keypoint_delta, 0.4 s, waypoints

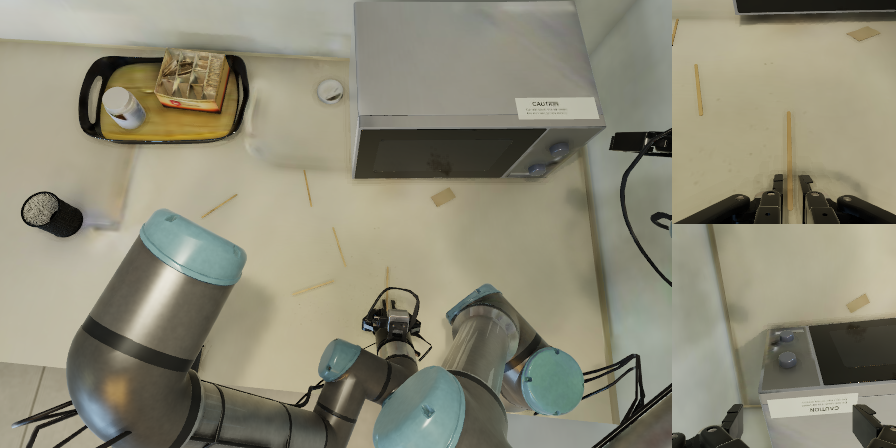R 504 584 322, 4 88 48, -100 0 9, 88. L 140 992 108, 4 76 64, 100 0 -6, 16. Camera 1012, 1 95 30, 100 -1 0

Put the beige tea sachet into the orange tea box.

L501483503505501499496503497
